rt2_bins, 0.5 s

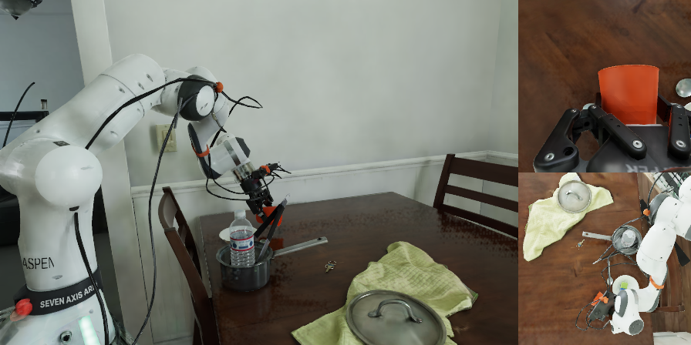R 700 151 58, 18 -48 -86, -94 -34 -1, 72. Camera -107 -636 478, 68 70 -21, 71 -70 -5

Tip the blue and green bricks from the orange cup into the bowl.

0 128 128 114 128 128 128 165
